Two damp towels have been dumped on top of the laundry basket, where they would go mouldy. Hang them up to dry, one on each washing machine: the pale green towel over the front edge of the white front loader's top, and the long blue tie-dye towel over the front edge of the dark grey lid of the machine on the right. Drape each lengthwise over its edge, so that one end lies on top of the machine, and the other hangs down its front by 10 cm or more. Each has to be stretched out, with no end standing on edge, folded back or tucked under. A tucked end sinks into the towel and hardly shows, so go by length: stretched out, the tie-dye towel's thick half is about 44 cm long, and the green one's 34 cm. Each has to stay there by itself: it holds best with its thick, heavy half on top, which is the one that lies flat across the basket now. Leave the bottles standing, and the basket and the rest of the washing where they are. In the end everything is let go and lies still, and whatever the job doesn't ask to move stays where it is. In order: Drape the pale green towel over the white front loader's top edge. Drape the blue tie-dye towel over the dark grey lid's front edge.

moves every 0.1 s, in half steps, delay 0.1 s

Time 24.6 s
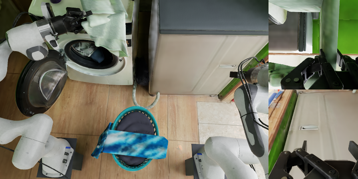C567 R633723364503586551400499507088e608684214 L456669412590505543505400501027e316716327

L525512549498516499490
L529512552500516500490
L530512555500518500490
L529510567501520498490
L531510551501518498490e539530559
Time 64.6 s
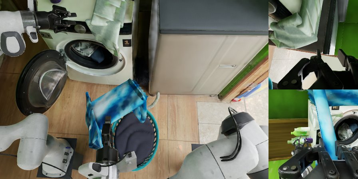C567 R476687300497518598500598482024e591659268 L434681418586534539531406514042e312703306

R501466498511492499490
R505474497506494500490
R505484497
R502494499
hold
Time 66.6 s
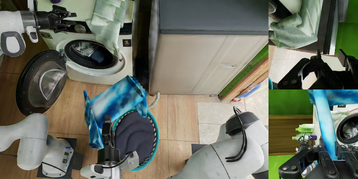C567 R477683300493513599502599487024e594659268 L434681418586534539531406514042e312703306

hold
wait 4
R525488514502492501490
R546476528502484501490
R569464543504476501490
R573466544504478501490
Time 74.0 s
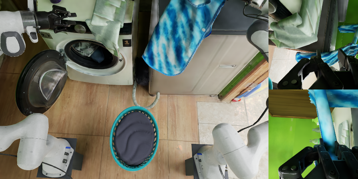C567 R587647442420503559505600503024e678718321 L434681418586534539531406514042e312703306

R526448589502500513490
R527442572502502513490
R535438581504504516490
R545434588504504516490
R551436598502504515490
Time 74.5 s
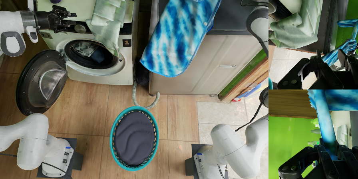C567 R590648455419502559505600503024e672718329 L434681418586534539531406514042e312703306

R529448571501502511490
R512462566501498511490
R506474566502496509490
R504496551500496508490
R505514535498496508490
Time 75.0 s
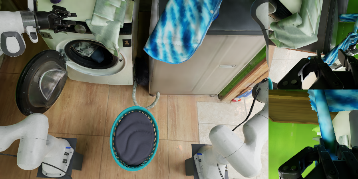C567 R597648468420502561504600503024e666717335 L434681418586534539531406514042e312703306

R498528501498496506490
R495538474498496506490
R490542443498496506490e560518451
R487552417495494503490e578518431
R483548395495494503490
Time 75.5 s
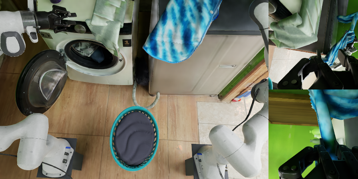C567 R599656470422504562507600502024e668719333 L434681418586534539531406514042e312703306

R479536379495494503490
R474520395494494507490
R471520394496492507490
R469520393496494507490
R471516406498494508490e545498430
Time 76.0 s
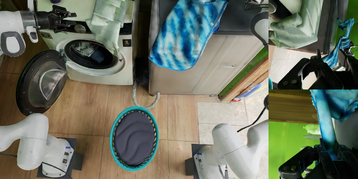C567 R599663454421510561512599501024e679720320 L434681418586534539531406514042e312703306

R472518402496496507490e546496422
R472524396494496507490
R473522407494496507490
R474528405490496505490
R473534400488496507490e531488415
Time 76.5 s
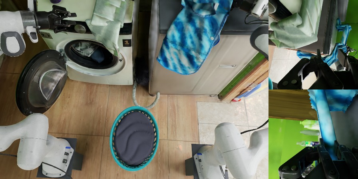C567 R598667441422511561515599501023e686720308 L434681418586534539531406514042e312703306

R473534413486494506490e526486424
R472544409482494503490
R473550413480496503490
R471546427480496503490
R471550435479496502490
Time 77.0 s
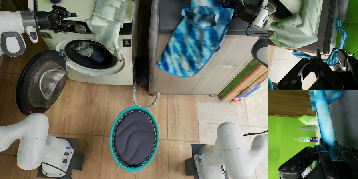C567 R598672429422514560516599499024e690720298 L434681418586534539531406514042e312703306

R470548445479496502490
R471548450479496502490e504472451
R469542458480496503490e502470457
R469540462481496501490
R470538466484496499490
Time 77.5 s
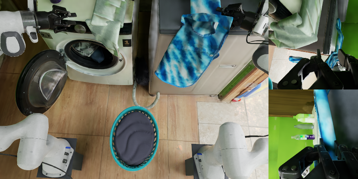C567 R598677422422518560517598493023e692719290 L434681418586534539531406514042e312703306

R469536470484496499490
R469538470483496501490
R469538470483496501490
R471536471483496501490
R474528476484496504490
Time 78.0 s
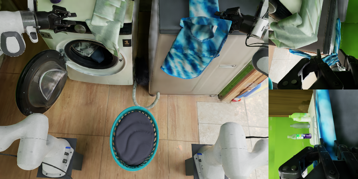C567 R597682420422524558521597488023e692717287 L434681418586534539531406514042e312703306

R479510479488498507490
R477510479490498507490e497478482
R477510479490496507490e497478482
R477510479490496507490
R478508481492498506490
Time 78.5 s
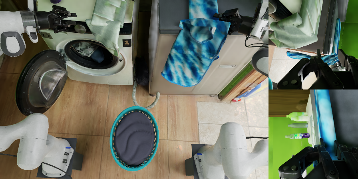C567 R597683419422524558519597486023e692716285 L434681418586534539531406514042e312703306

R478508483494498505490
R481506486
R486504492
R487504494
R490504497
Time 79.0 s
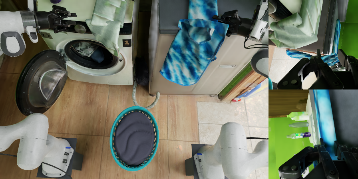C567 R595683417422523557517597484023e691714283 L434681418586534539531406514042e312703306

R490504497
R490504497
R492504498
R492504498501496498526
R492502498501496498526
R492502498501496498526
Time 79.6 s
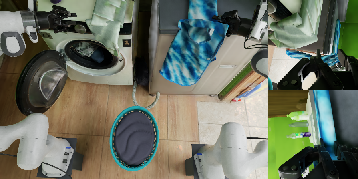C567 R595684417421524557517597484027e691714283 L434681418586534539531406514042e312703306

R499498502500498500517
R508492507500500500507
R512490510
R512490510
R510490509
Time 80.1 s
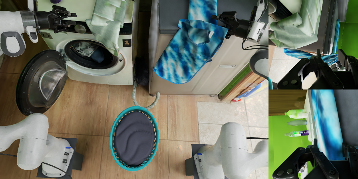C567 R593685416421525556519597483048e691714283 L434681418586534539531406514042e312703306

R507490506
R503492503
R501494502
R500496500
hold
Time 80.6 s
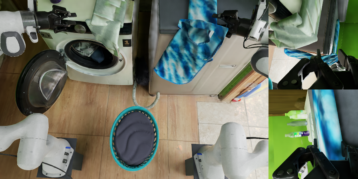C567 R594684417421525556519597483048e691714284 L434681418586534539531406514042e312703306

hold
R519500485
R539500472
R560498457501500502508
R573500442501500502508
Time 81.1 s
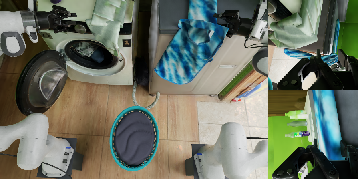C567 R597683416421525556519597483050e692715281 L434681418586534539531406514042e312703306

R580498432501500502507e512542416
R580498425e509538411
R561500432
R559500434
R554498437
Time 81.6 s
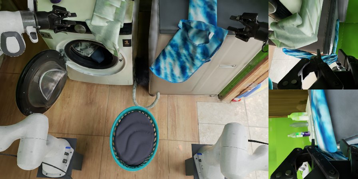C567 R614680408422524558518597484057e693720270 L434681418586534539531406514042e312703306

R553496438e496514434
R539498451e491502443
R538500457
R531504465
R526504468
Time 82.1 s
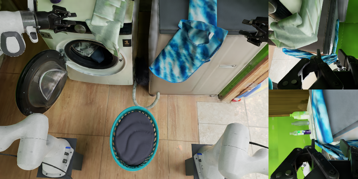C567 R622678401421522557517597485057e693722262 L434681418586534539531406514042e312703306

R523504471e488484461
R520504475e486480461
R519508476
R518512482495500494500
R515512486495500494500
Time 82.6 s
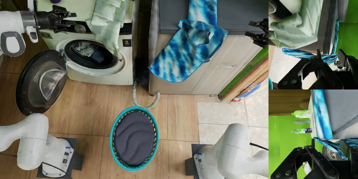C567 R627676397420521556516598486057e692722257 L434681418586534539531406514042e312703306

R512510487495500494500e482466468
R510510488495502494500e481462465
R507514492493502494500
R504518495494504492500
R501520498493504494500
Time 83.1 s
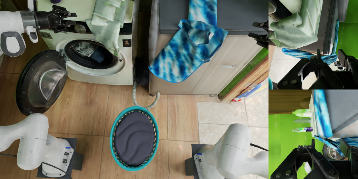C567 R630675395420520556516598487057e691720254 L434681418586534539531406514042e312703306

R498520499493504494500
R498520499493502494500
R498520499493502494500
R500518500495502496500
R500514500
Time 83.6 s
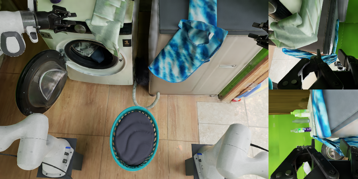C567 R629676394420522556517597485057e690719253 L434681418586534539531406514042e312703306

R500510500
R498508499
R498506499
hold
hold
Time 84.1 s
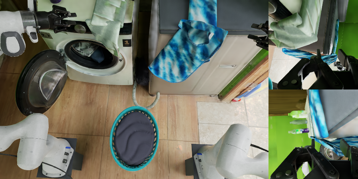C567 R629678395421525556518597483057e689716252 L434681418586534539531406514042e312703306

hold
R500494500
R498494499
R498494499
R498494499
R498494499
R498494499
R498494499
R498494499
R498496499
R498496499
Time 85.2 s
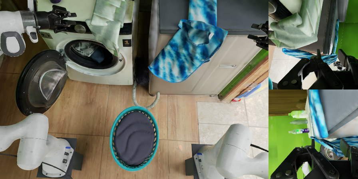C567 R630678395421524556518597483057e689717252 L434681418586534539531406514042e312703306

hold
hold
hold
hold
hold
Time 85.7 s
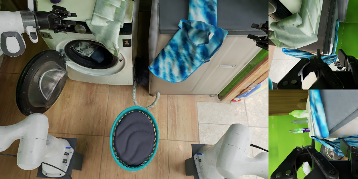C567 R629677395420523556517597484057e689717252 L434681418586534539531406514042e312703306

hold
hold
hold
hold
hold
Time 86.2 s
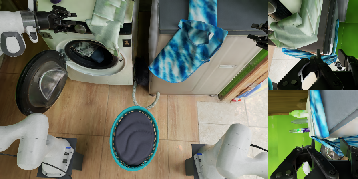C567 R629677395420523556517597484057e689717252 L434681418586534539531406514042e312703306

hold
hold
hold
hold
hold
